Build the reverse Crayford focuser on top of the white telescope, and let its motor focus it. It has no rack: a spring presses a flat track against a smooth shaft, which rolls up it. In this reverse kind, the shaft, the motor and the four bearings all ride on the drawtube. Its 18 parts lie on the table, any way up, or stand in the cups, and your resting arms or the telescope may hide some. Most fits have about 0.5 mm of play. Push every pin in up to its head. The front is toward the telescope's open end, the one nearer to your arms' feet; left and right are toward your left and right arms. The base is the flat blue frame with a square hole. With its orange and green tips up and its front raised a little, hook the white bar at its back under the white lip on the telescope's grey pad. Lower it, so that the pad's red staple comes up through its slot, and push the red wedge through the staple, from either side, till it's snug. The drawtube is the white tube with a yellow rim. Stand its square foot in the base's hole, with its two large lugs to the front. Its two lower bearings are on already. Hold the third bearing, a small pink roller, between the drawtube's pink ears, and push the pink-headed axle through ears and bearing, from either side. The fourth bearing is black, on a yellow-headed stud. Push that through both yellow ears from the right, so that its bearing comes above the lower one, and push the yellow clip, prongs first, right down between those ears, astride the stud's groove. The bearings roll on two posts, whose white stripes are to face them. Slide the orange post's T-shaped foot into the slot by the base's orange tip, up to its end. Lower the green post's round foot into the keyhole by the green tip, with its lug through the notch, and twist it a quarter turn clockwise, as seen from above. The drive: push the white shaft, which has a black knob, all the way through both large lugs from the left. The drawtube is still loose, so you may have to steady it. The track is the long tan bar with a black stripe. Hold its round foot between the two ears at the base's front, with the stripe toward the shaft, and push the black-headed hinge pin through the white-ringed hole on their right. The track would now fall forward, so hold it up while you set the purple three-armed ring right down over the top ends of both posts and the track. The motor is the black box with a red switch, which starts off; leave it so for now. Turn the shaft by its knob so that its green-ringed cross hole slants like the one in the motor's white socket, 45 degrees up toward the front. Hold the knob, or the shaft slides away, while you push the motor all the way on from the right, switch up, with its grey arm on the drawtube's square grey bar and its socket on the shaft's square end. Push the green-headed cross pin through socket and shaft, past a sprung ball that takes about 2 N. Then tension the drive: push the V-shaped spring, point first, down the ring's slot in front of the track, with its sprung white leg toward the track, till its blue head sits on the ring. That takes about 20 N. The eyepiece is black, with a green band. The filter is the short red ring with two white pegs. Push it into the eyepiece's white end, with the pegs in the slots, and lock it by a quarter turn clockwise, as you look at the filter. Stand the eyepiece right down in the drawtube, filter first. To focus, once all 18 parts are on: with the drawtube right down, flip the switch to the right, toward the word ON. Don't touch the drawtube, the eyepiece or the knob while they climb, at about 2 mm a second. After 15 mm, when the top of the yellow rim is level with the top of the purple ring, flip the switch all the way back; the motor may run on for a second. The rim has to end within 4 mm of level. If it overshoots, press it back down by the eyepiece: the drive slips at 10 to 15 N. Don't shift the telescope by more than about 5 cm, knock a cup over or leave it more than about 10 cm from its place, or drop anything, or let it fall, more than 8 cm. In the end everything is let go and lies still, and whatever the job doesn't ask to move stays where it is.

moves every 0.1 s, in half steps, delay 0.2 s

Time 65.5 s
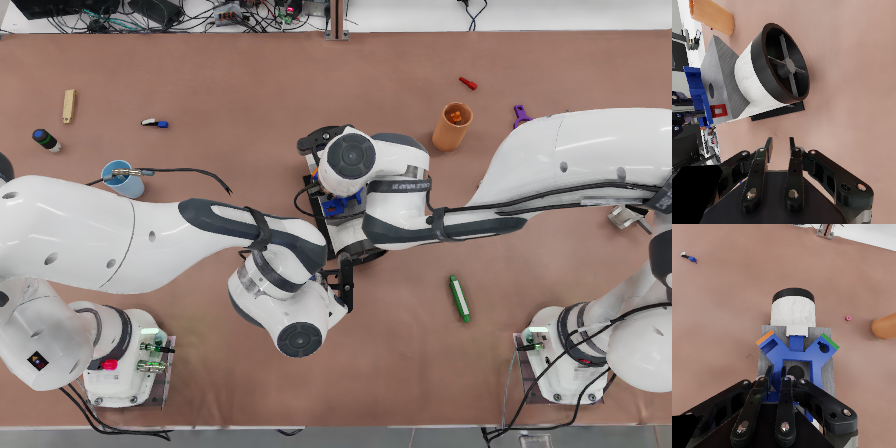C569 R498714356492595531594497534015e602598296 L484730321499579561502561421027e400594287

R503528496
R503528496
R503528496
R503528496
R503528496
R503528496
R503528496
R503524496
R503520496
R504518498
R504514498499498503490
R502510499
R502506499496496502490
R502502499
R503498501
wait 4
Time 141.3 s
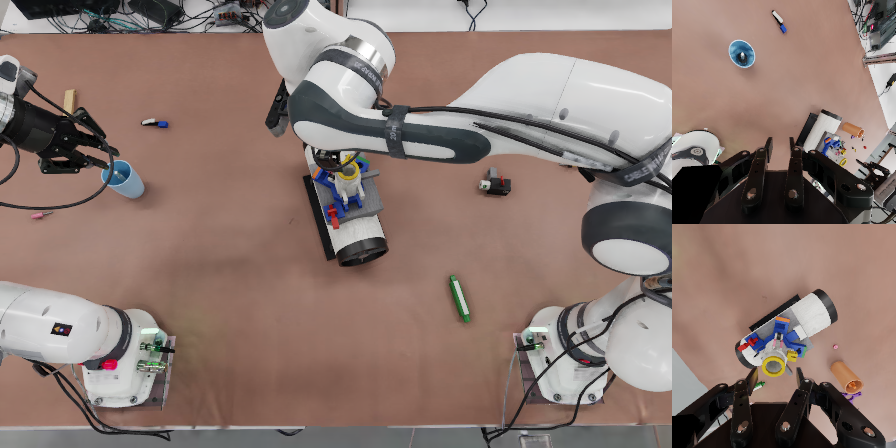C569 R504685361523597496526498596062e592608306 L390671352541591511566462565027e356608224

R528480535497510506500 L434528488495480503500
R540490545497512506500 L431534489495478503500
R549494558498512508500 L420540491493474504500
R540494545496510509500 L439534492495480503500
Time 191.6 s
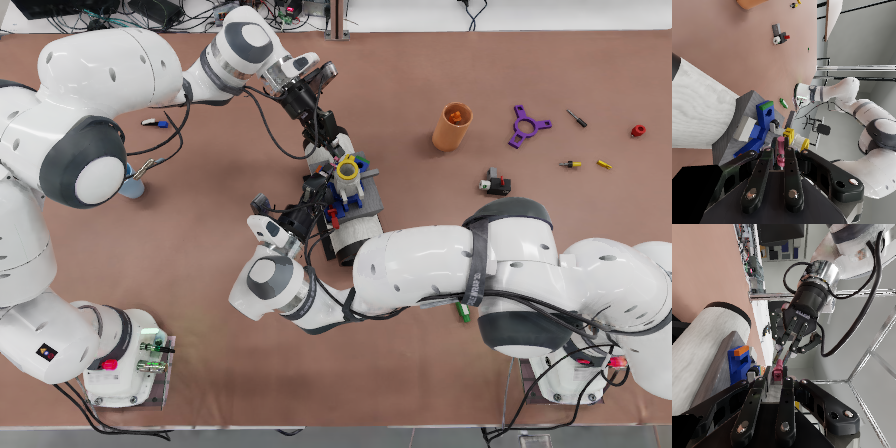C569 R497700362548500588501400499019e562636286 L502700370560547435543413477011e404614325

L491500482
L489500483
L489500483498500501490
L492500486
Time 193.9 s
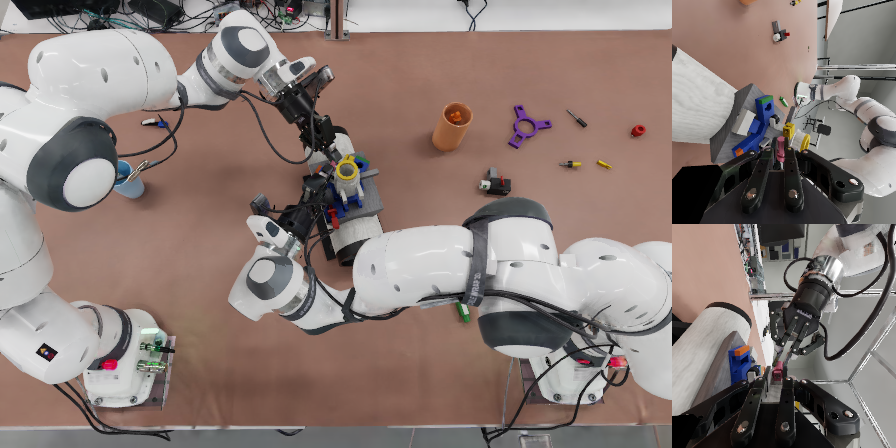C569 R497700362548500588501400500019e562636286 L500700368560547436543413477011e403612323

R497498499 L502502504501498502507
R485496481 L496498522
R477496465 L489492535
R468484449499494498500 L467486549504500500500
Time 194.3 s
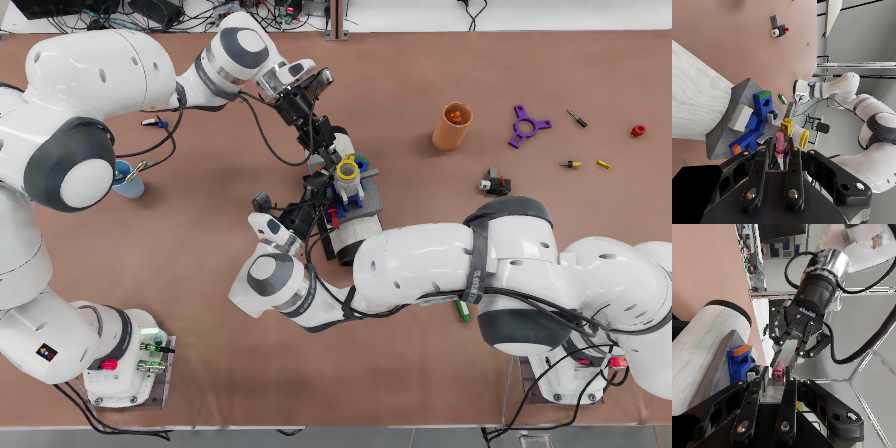C569 R498700363549501587501400500027e562636287 L500699366560546434543413478025e403611323

R462472437500494496500 L446482561504502498500
R467452443496490493500 L426496565503508496500
R475438457495488491500 L413514562504512495500
R484428470494488489500 L413528558504514495500
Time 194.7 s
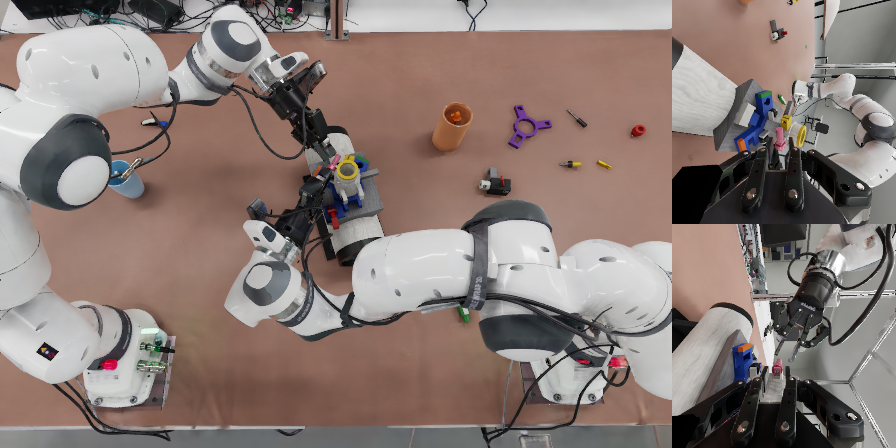C569 R494698357547502588500400502027e562635285 L493696370561545434541412478025e400611324

R491416480493486488500 L418550546504516495500
R497410481492482486500 L425566538503518494500
R499410482492478486500 L430578531503520494500
R500404484491474484500 L434586524503520494500
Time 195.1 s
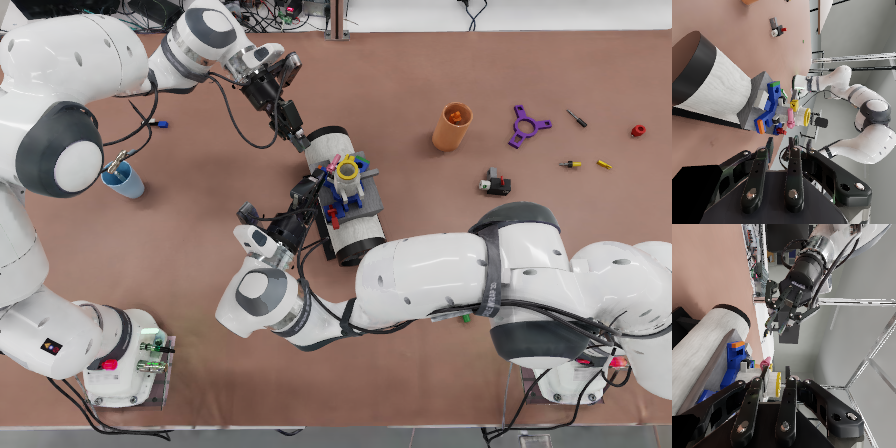C569 R492689354545504589495400507027e565630283 L479698373559543431536410474025e397612327

R504396486491470482500 L434590522503520494500
R506392490490468481500 L435590519504520495500
R513390495490466481500 L434590517503522494500
R520390499489466479500 L433590515505522493500
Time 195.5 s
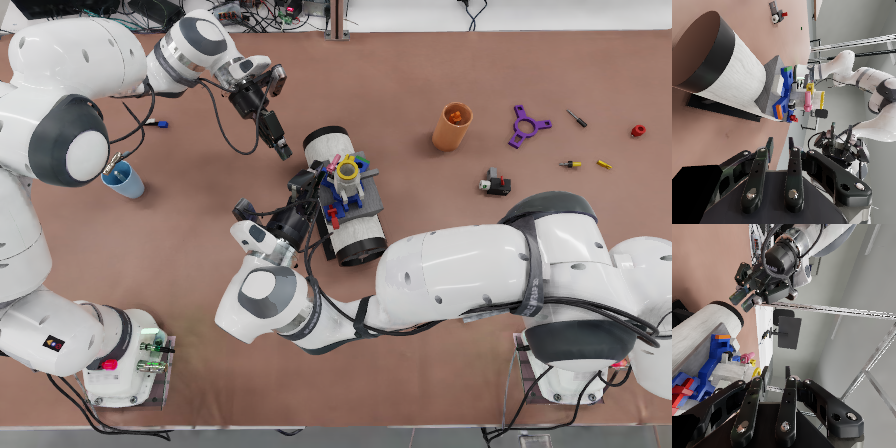C569 R492677352538508592488402513027e573619282 L469708372555540427529409471025e395616332

R526392502488464477500 L432590516504522491500
R521420500493470483500 L451570519504518495500
R526424506493470483500 L472550524504512498500
R530424509492468481500 L487532527503508501500
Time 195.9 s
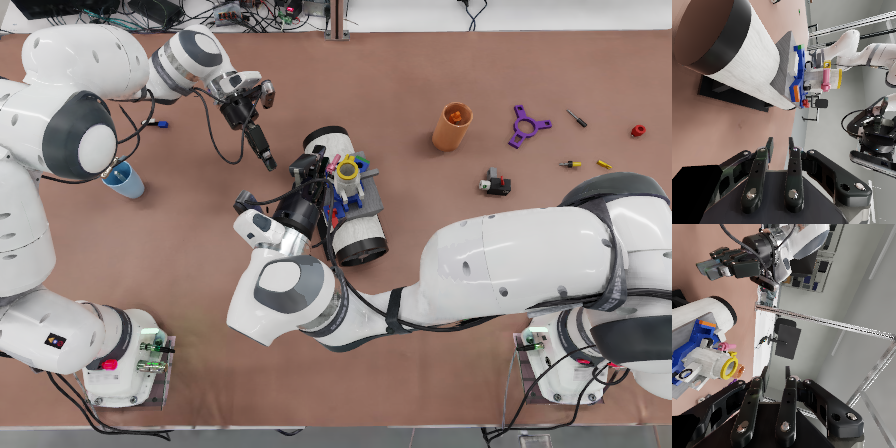C569 R495662353528514595477405520027e585607282 L459718370550538422521408468025e395620336

R532420513490466478500 L494524526504506503500
R544414519488464477500 L495522525504506503500
R555410523488462477500 L494524523504506503500
R557420522489464479500 L497520524
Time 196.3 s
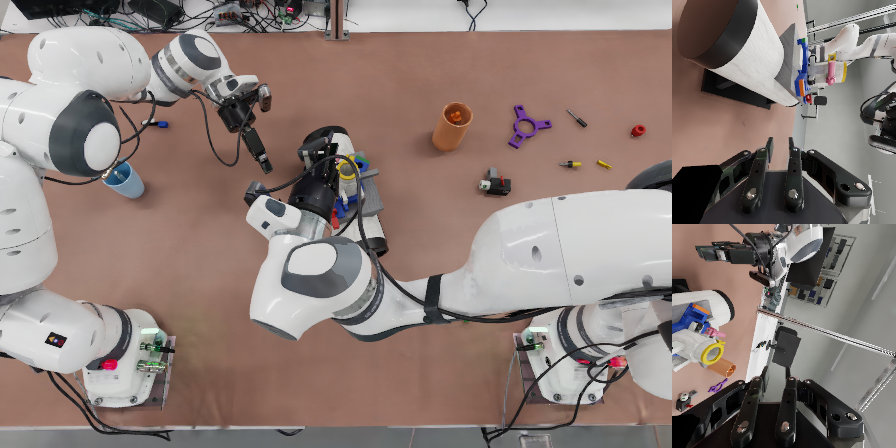C569 R499653355518520596466409525027e599598281 L458719371549538422520408468025e395622337

R567428523488466477500 L501514522
R571440527487466475500 L503506519
R569452527486468478500 L502498512
R575462530484468479500 L503494505
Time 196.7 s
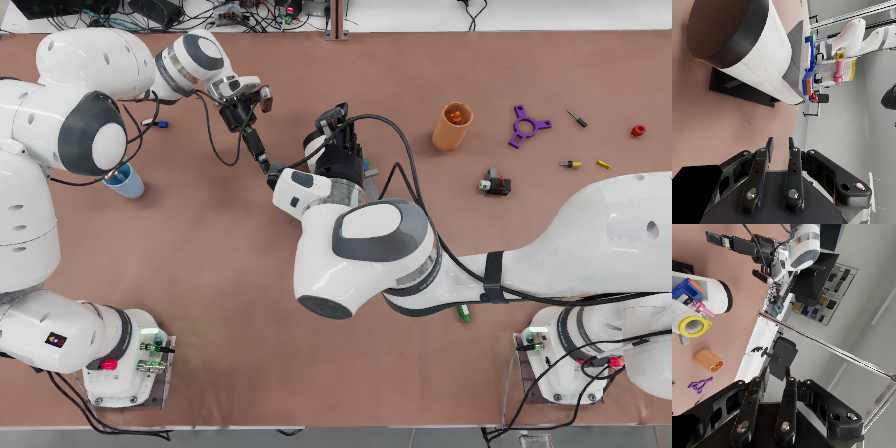C569 R505643360507525596455415526027e614592280 L457722373547539421520408467025e395624339

R581468532483468477500 L502492499
R577474529484470479500 L501494497
R581480532484470479500 L500496496
R581486532483470477500 L500496496
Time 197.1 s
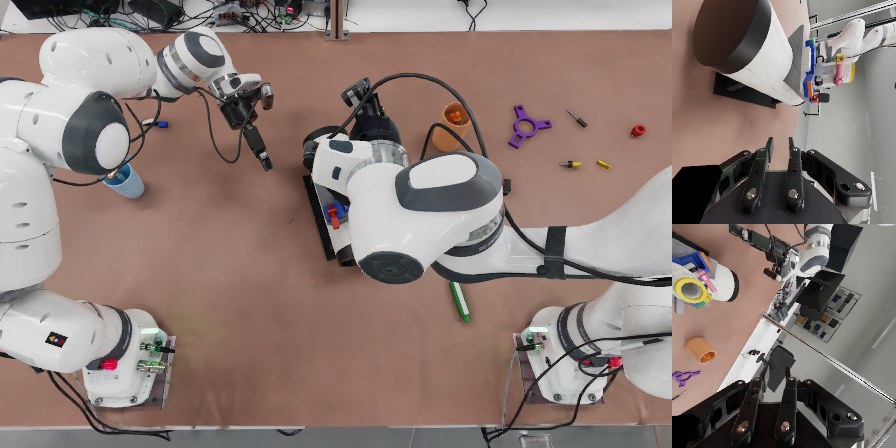C569 R515636367497533594442423526027e631589277 L458722374547539421520408466025e395626340

R578492531484472479500 L500496496
R580498534484470479500 L498496496
R580504534482470480500 L498496496
R580508534482470480500 L498496496
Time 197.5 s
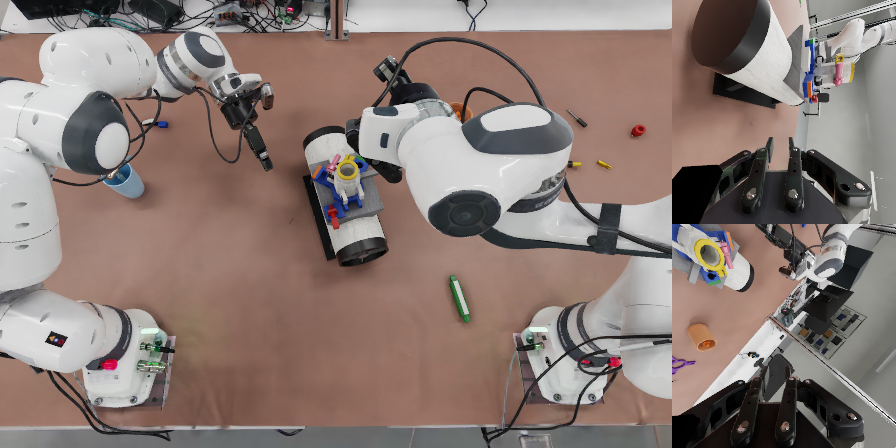C569 R526634374490542590431432524027e645589276 L458722374547539421519408466025e395626340

R580514534482470480500e573516484 L498496496
R577520534484470479500e566516487 L500496496
R575524535484470479500 L500496496
R573532535484470479500 L500498496
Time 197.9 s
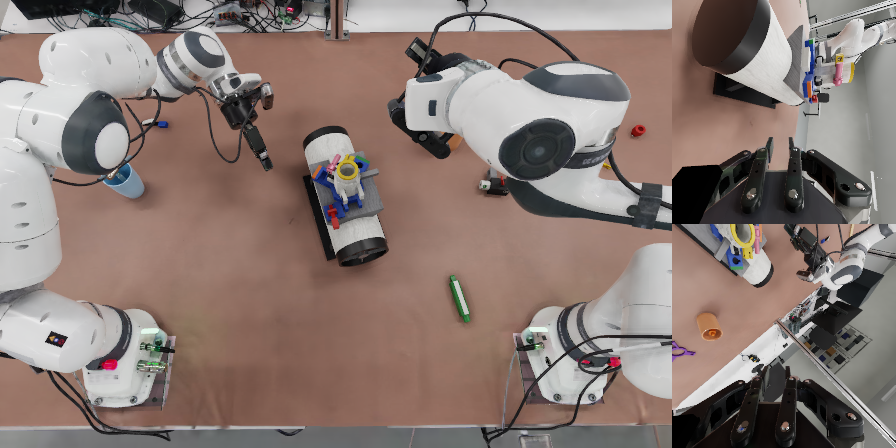C569 R538635382483553583421442521027e655591275 L458722374547539421519408466025e395626340

R569536536484470479500
R568540534484470479500
R543530516488476486500
R536536512488476486500
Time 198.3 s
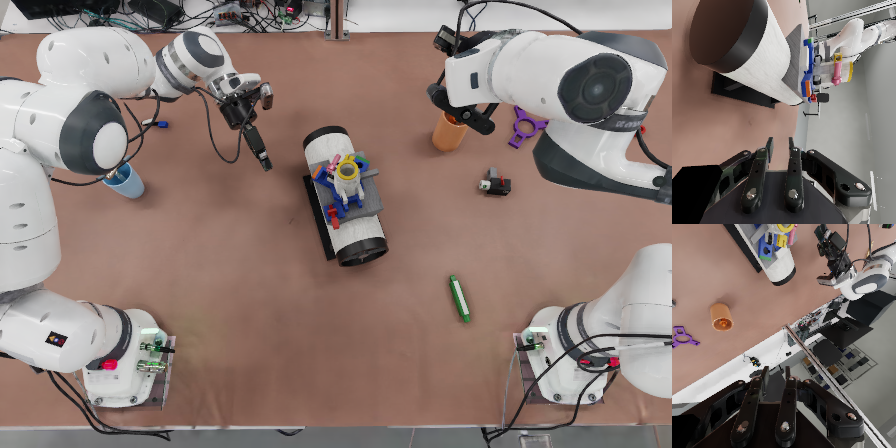C569 R552640393480563575412454515027e661593276 L458722374547539421519408466025e395625340

R535542511488474486500
R542552518484470483500
R533542512487476489500
R532546513487474489500
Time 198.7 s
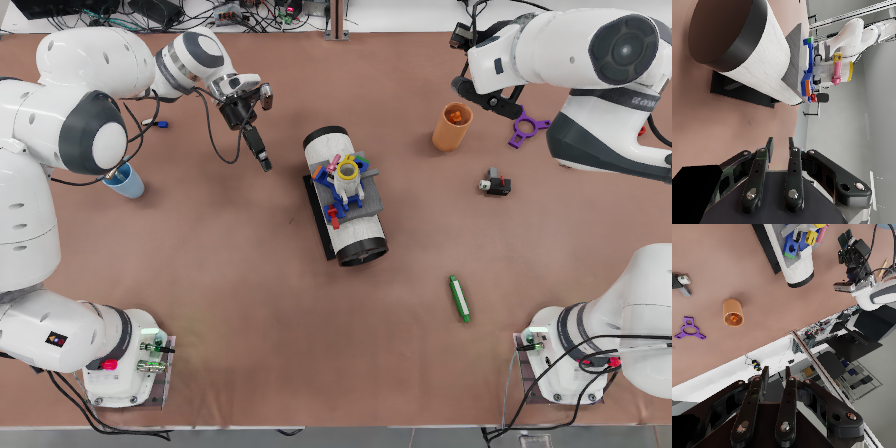C569 R559647398479570568408463510027e665594279 L458722374547539421520408466025e395625339

R529550512486474487500
R534560516485470485500
R524548512489476488500
R521552514489476488500
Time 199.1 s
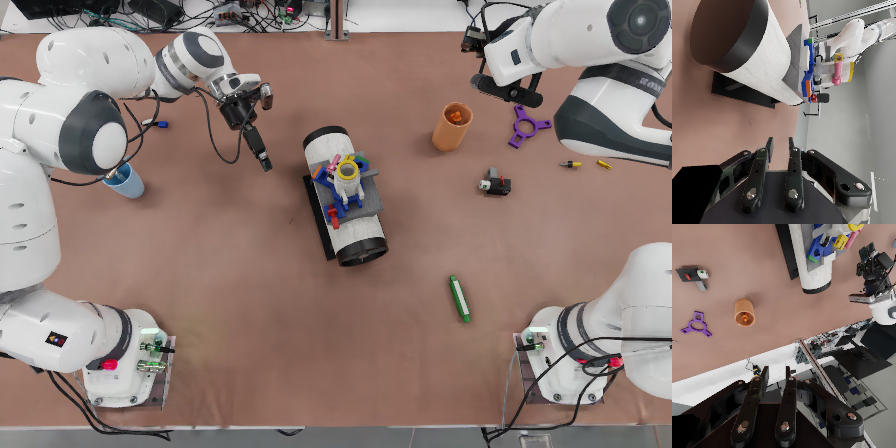C569 R567655403479576561405471504027e667595282 L458722374547539421520408466025e395625339

R518556513489476488500
R521566518485472485500
R513554516489478488500
R510558519491478487500e483498532
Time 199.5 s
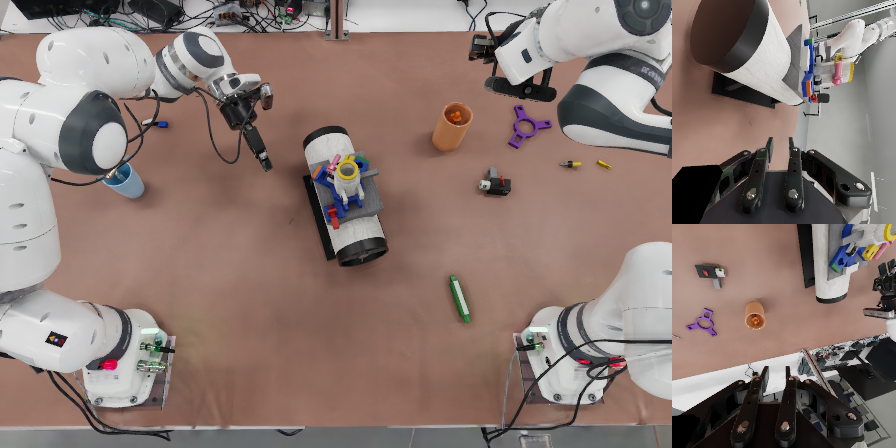C569 R572663406478581554403476497027e668596286 L458722374547539421520408466025e395625339

R508562523490478485500
R511574528491476482500
R505560527493482483500
R503562528493482483500
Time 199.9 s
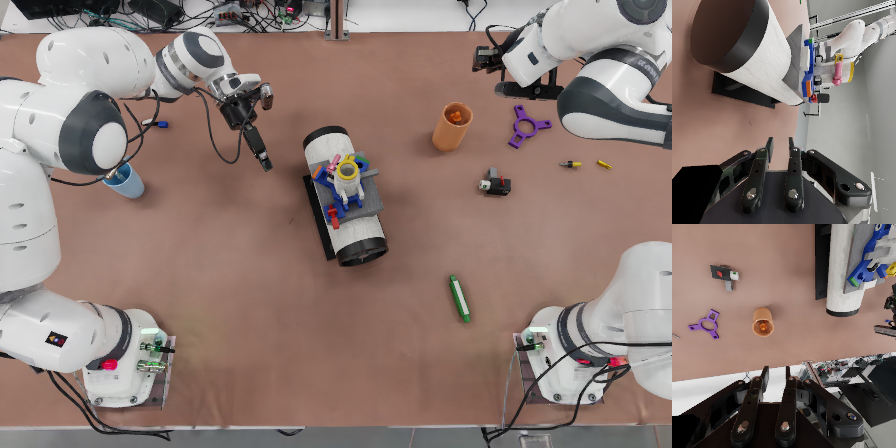C569 R577673408478586546403481489027e669597290 L458722374547539421520408466025e395625339

R501566527493480483500
R503578530492478481500
R501562527494482485500
R500564525495484482500
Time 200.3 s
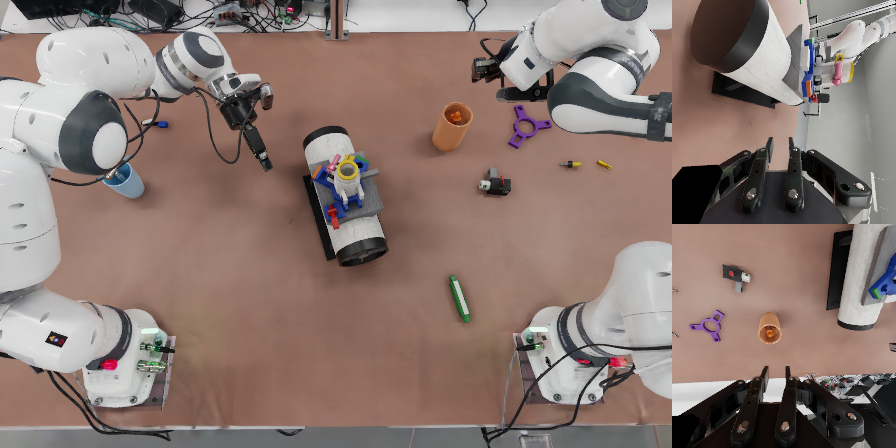C569 R581686411480590538403486481027e665597296 L458722374547539421520408466025e395625339

R497568524495482482500
R497576524494480480500
R496562522496482484500
R495550521497484486500e477512546
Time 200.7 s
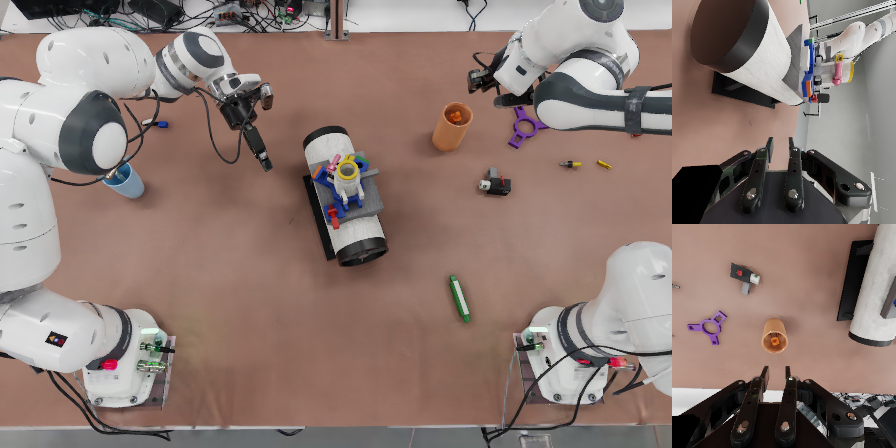C569 R582696413483593532404490475027e660597302 L458722374547539421520408466025e395625339

R493540517498486488500e495518546
R494536514499486489500
R494534510499486489500
R491528509498488492500
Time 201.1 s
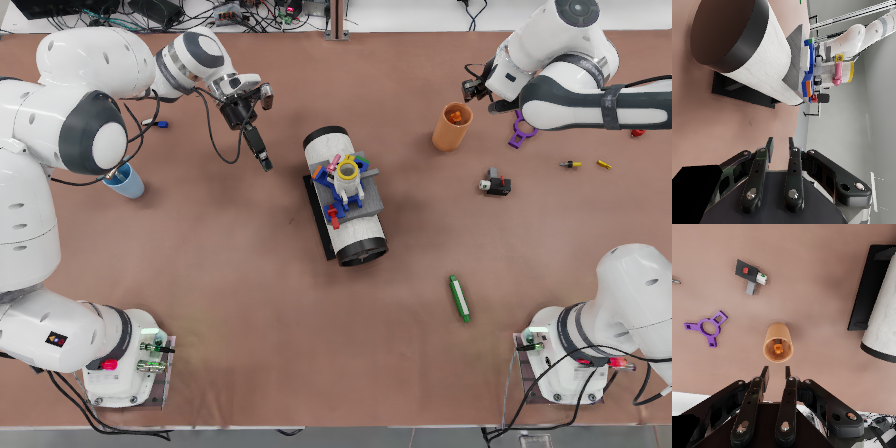C569 R583705415487595528405495470027e656597308 L458722374547539421520408466025e395625339

R490524507499488494500e532530542
R489520508498488496500e539534543
R486518508497490499500
R481520508496492502500
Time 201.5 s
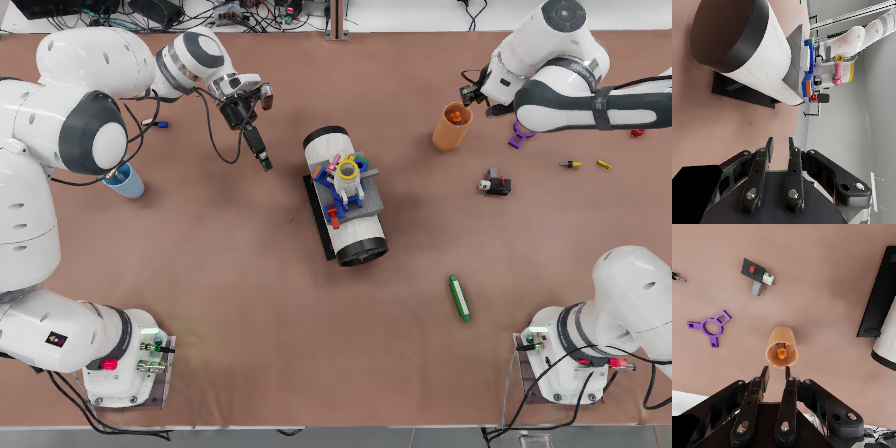C569 R584710415491596527406500467027e655599311 L458722374547539421520408466025e395625339

R481520508497492499500
R481514508497492499500e537534539
R481508508500494500500e533530532
R481502508
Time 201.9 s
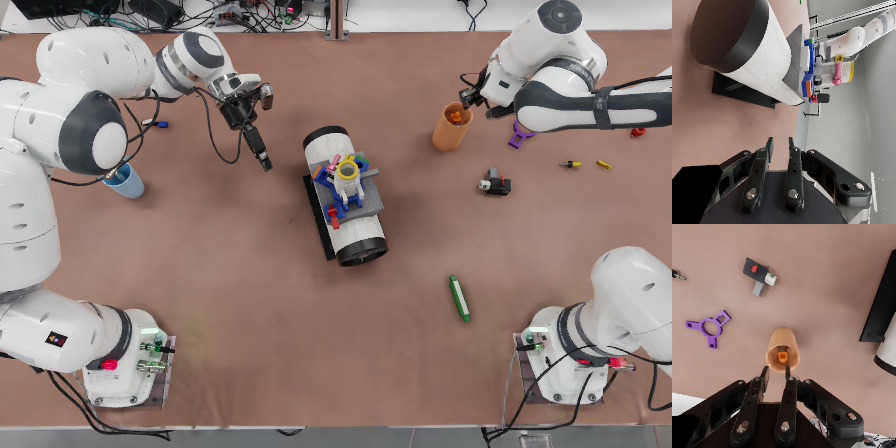C569 R585713416491597525406500465027e657601314 L458722374547539421520408466025e395625339

R481500508
R483498507
R485498506
R484498504
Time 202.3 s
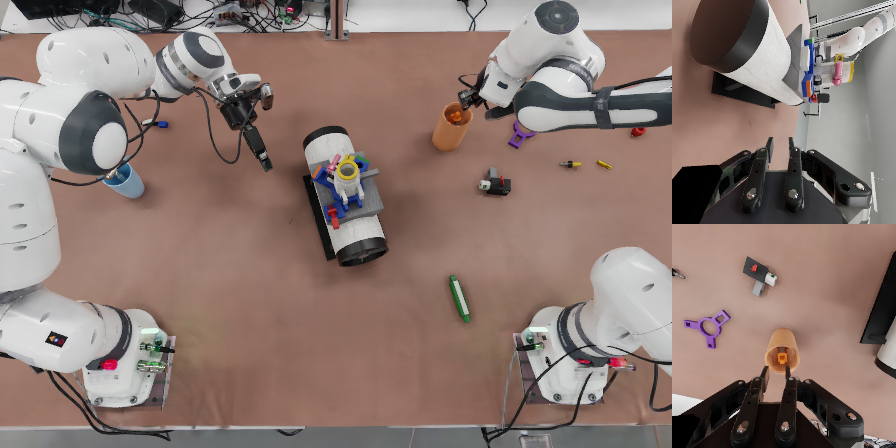C569 R584714416491597524407500464027e659603316 L458722374547539421520408466025e395625339

R488498502
R491498500
hold
hold
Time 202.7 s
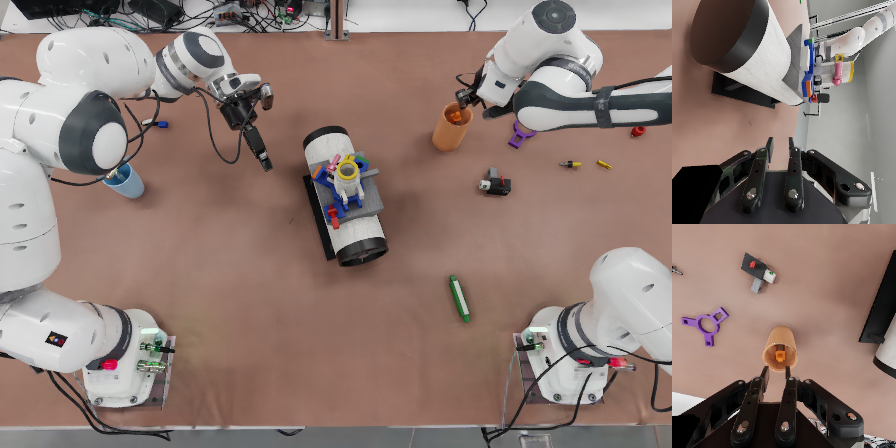C569 R583714416490596525407500463027e661604318 L458722374547539421520408466025e395625339

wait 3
R504500500
R504500500
R504500500
R504500500
R504500500
R503508505490500494500
R502516508481500490500
R496518514474500489500
